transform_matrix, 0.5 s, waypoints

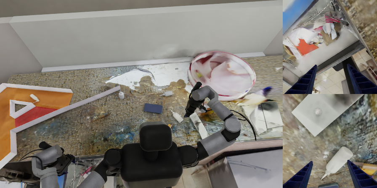R 356 -327 72, 0 10 -99, -92 39 5, 69. L 35 514 73, 0 0 -100, 81 -58 0, 64. Camera -183 46 1166, 57 -3 -82, -8 -100 -2
right matrix: -0.397 -0.918 -0.005 0.356 -0.913 0.394 0.103 -0.327 -0.093 0.045 -0.995 0.072; gripper: 0.069
left matrix: 0.580 0.814 -0.002 0.035 0.814 -0.580 -0.001 0.514 -0.002 -0.001 -1.000 0.073; gripper: 0.064

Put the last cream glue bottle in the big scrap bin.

right matrix: -0.854 -0.520 0.009 0.365 -0.520 0.854 -0.004 -0.266 -0.006 -0.009 -1.000 0.070; gripper: 0.070
left matrix: 0.581 0.814 -0.002 0.036 0.814 -0.581 -0.001 0.514 -0.002 -0.001 -1.000 0.073
